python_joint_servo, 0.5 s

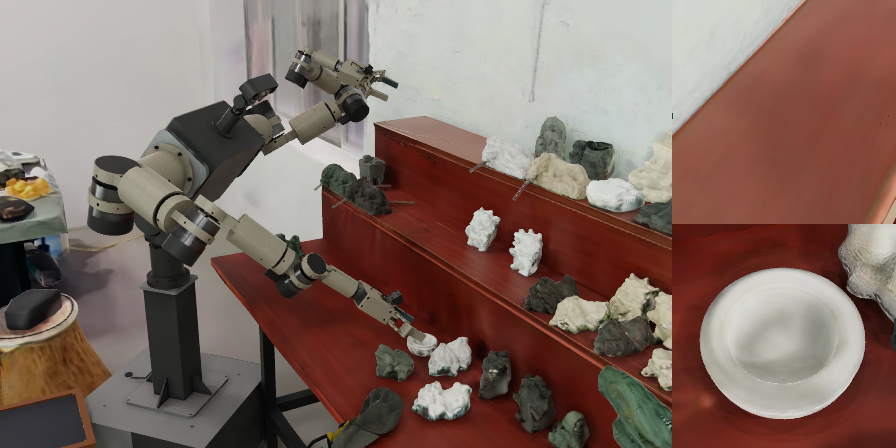R joints 24 68 144 50 45 6 -121, 718 -289 58, 66 43 -61, 54 -84 -1, 75. L joints -72 58 -37 -115 -67 116 -47, 450 418 490, 93 2 -37, -12 -93 -34, 76. Camera 1038 -1740 861, -32 88 -34, 94 34 0
right.servo_j([0.424, 1.195, 2.521, 0.864, 0.779, 0.106, -2.119])
right.gripper.move(0.075)
left.servo_j([-1.263, 1.018, -0.643, -2.012, -1.168, 2.031, -0.825])
left.gripper.move(0.076)

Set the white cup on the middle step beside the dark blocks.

right.servo_j([0.316, 1.283, 2.509, 0.644, 0.664, 0.209, -1.993])
right.gripper.move(0.076)
